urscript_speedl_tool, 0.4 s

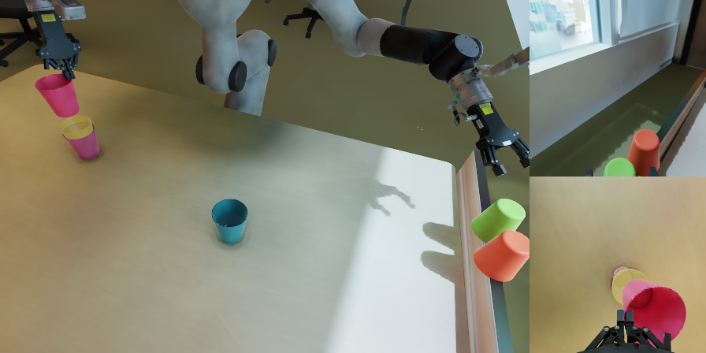R -444 391 693, 12 96 -26, -62 -13 -77, 2. L 508 403 450, 32 42 -85, -93 0 -36, 69. Camera 619, 4 72 70, 100 -5 0

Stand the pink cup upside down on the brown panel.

speedl(in_tool([0.069, -0.037, 0.027, 0.14, 0.14, -0.05]), a=5) # right
rq_move(255) # right
speedl(in_tool([0.000, 0.000, 0.000, 0.00, 0.00, 0.00]), a=5) # left
rq_move(0) # left
